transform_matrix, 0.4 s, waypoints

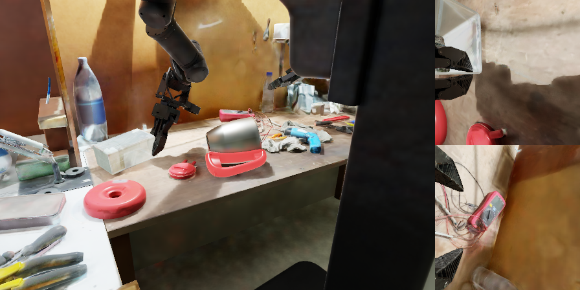R 484 -339 168, 78 22 -59, 26 -97 -2, 95. L 422 257 33, -8 45 -89, -99 -17 0, 4. Camera -434 573 410, 77 -52 -37, -56 -83 0
right matrix: 0.569 0.261 0.780 0.484 0.141 -0.965 0.220 -0.339 0.810 -0.015 -0.586 0.168; gripper: 0.095
left matrix: 0.151 -0.986 -0.077 0.422 -0.878 -0.169 0.447 0.257 -0.454 0.000 -0.891 0.033; gripper: 0.004

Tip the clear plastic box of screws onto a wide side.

left matrix: 0.143 -0.985 -0.092 0.420 -0.840 -0.170 0.516 0.259 -0.524 0.003 -0.852 0.021; gripper: 0.000
